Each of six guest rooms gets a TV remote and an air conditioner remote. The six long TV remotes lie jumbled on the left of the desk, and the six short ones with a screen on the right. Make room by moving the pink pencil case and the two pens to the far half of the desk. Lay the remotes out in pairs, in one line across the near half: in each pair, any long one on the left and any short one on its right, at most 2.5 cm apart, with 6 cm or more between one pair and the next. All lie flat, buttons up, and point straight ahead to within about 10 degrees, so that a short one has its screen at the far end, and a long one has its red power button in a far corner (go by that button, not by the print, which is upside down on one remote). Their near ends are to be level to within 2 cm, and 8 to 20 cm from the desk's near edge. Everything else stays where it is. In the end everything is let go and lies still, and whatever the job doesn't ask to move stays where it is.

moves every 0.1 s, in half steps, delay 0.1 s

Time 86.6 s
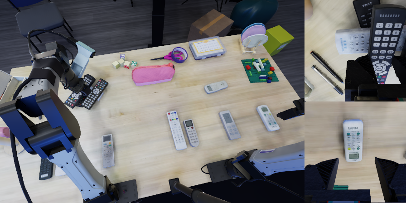C566 R642640296491600501402492480073 L416653334484598513586520453046

L620394471497576514490
L655438458487598514490
L666480446475608511490
L658502436472608509490
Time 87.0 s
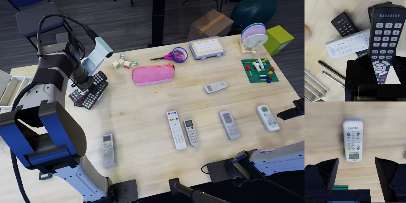C566 R642640296491600501402492480073 L440644330486598516559521422046

L648500436474608507490
L645490439479608504490
L646482442481610502490
L649484440484610499490
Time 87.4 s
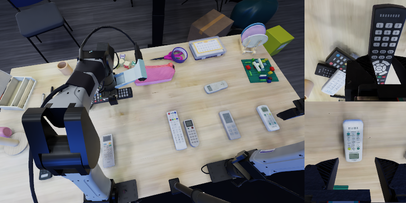C566 R642640296491600501402492480073 L465650322490599508509509401046

L650488434481610494490
L633516435481600492490
L620542440484590489490
L573558453485560491490
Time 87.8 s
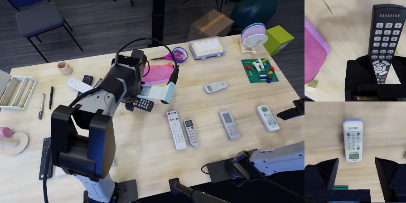C566 R642640295492600500402492480073 L488654314493600503458500409046

L537562477494534491490
L517546497498516491490
L507534504500508492490
L507514504500506492490
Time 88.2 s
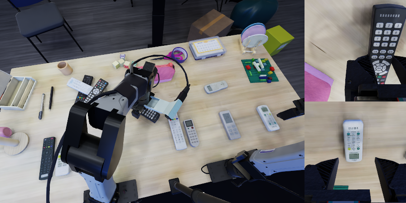C566 R642640295492600500402492480073 L492663311494600501446498416046

L506504499500506492490
L505502495497504493490
L504500491495504493490
L504500491495504493490
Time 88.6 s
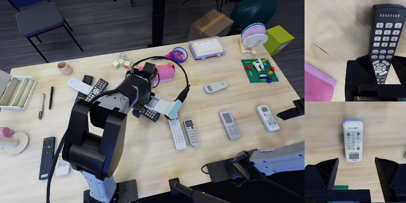C566 R642640295492600500402492480073 L493663312494600503446500416046

L504500489495504493490
L502500490495502495490
L502498492
L501496496
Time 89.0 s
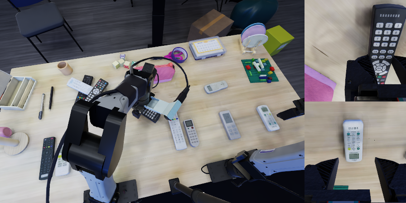C566 R642640295492600500402492480073 L493664311497600502445499417046

L501496496
L499496496
L498496498
L498496498
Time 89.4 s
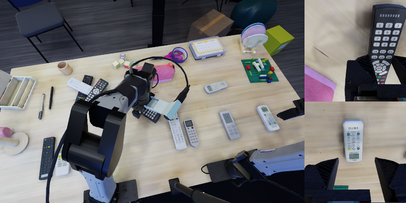C566 R642640295492600500402492480073 L493664311498600501444500417046

L498496498
L498496498
L498496498
L498496500
L500496502
L500496502
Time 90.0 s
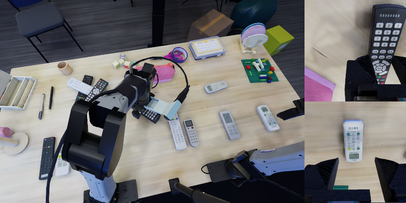C566 R642640295492600500402492480073 L493664310497600500444499417046

L499496504
L501496504
L501496504
L501496504502500500514
L501496504502500500507
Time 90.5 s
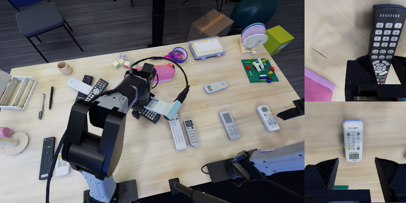C566 R642640295492600500402492480073 L493664310497600500444498417046

L501496504502500500506
hold
hold
hold
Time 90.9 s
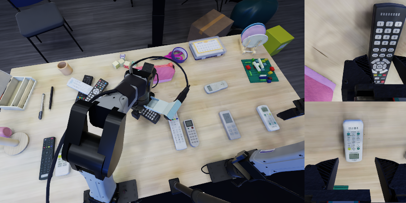C566 R642640295492600500402492480073 L493663310497600500444499417053

hold
L500486500
L500472500
L500438500504500499500
L500408500506500499500
L476392505511482498500
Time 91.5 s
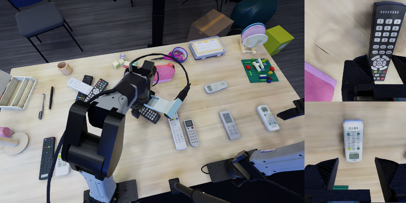C566 R642640295492600500402492480073 L493658311498600501444499417053

L453390511515464499500
L409428516516432501508
L381466523516408501508
L365492532518392500511
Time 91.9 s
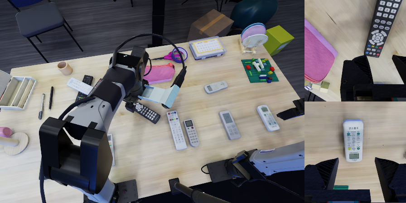C566 R642640296492600501402492480073 L484643316499599510468509406060

L362504538523386496506
L364506546528384493509
L368500557536384491506
L369494565541384490509
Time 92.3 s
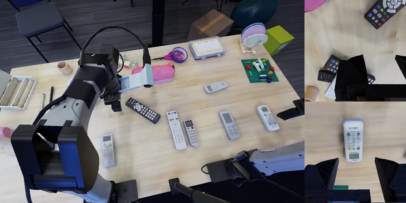C566 R642640296492600501402492480073 L461644320494599514525515404071

L369494565543384488506
L381494564542394486508
L392496562540404486505
L422500554533430488500
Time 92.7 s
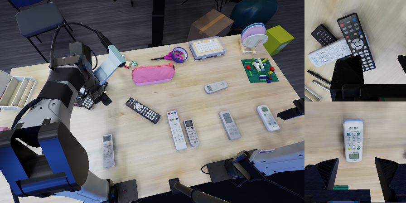C566 R642640296492600501402492480073 L441642326489596524572524435081

L447504549527450489500
L473508544520470494500
L488512538515484495500
L493512537513492496500
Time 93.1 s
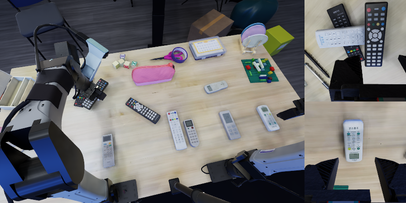C566 R642640296492600501402492480073 L435641327487595528584526452081

L495512536513494498500
L493514533511496498500
L493514533510496500500
L494512529510498500500
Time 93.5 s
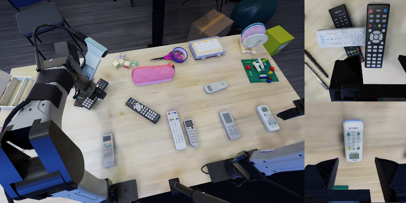C566 R642640296492600501402492480073 L435642329487595529585526454081

L495506524508498500500
L497500516508500502500
L498502508
L500504500
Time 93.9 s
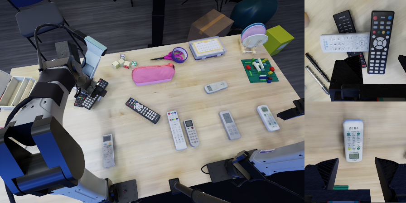C566 R642640296492600501402492480073 L434642332486593533585528456081

L501506494
L502506492
L501504494
L501502494
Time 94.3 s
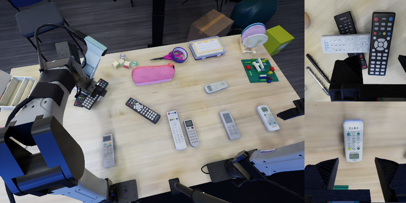C566 R642640296492600501402492480073 L434643332486593533585528456081

L501502496
hold
hold
hold
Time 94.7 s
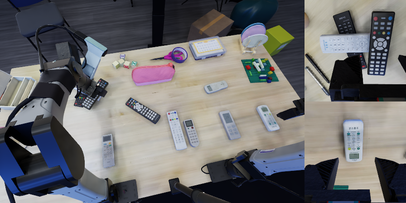C566 R642640296492600501402492480073 L434643332486593533585528456081

L500514500487498502500
L498530502478496506500
L493556503466494505500
L486572497460492506500
L490554490468492506500
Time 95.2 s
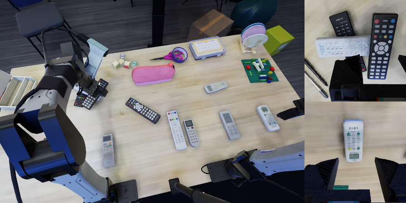C566 R642640296492600501402492480073 L434652334487597522586522455081

L493532482478494506500
L495508483488496508500
L496500491495498507500
L497504493495498507500
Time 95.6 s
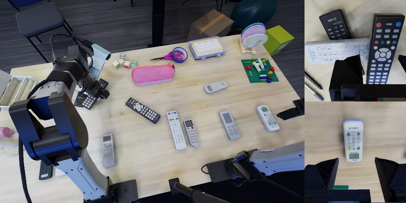C566 R642640296492600501402492480073 L433657333487598515587519455081

L497508493495500507500
L497508493495500507500
L497510493495500507500
L497510493495500507500
L499510494495500505500
L499508494495500505500
L499508494495500505500
L499508494495500505500
L497508493
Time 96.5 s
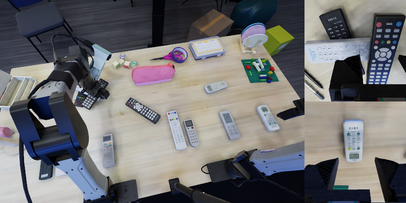C566 R642640296492600501402492480073 L433658333485598514587520455081

L497506493
L497502495
hold
hold
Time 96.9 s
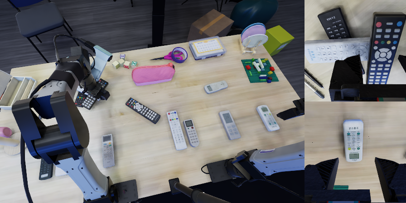C566 R642640296492600501402492480073 L433658332484598513587521455081

hold
L500500498500500500460
L500500498500500500460
L500500498500500500460
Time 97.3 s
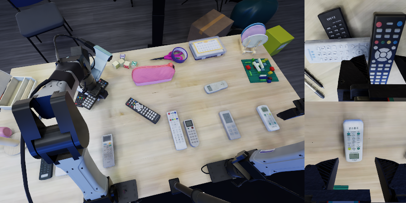C566 R642640296492600501402492480073 L433658332484598513587521455048

L500500500500500500460
L500500500500500500460
L500500500500500500460
L500478500502500500490
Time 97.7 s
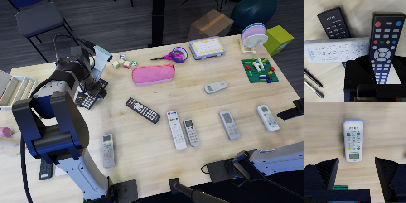C566 R642640296492600501402492480073 L433658332483598513587521455048

L500458500504500501490
L515414497508498500490
L529370496514496501490
L580372486515490495490
L626384484520484494490
L656416474516480489490
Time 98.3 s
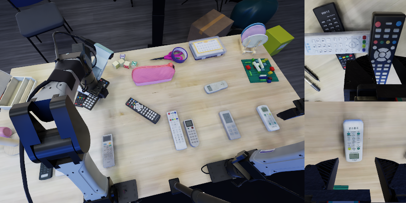C566 R642640296492600501402492480073 L442649331485598515588520458048

L666454456507476485490
L658478446500470482490
L651480449500466482490
L651472451504464480490
